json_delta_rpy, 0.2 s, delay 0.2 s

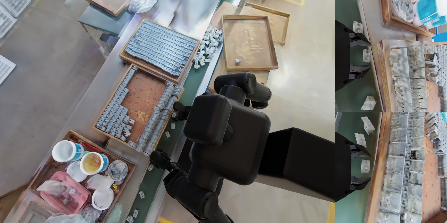R 214 -139 6, 61 13 -78, 16 -99 -5, 62. L 217 166 8, 63 -12 -77, -18 -98 0, 61. Camera 136 148 1101, 11 -25 -96, -91 -40 0

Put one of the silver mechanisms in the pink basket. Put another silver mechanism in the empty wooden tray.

{"right": {"position": {"x": 0.2, "y": 0.3, "z": 0.1}, "grip": 0.56}, "left": {"position": {"x": 0.2, "y": 0.2, "z": -0.4}, "grip": 0.55}}
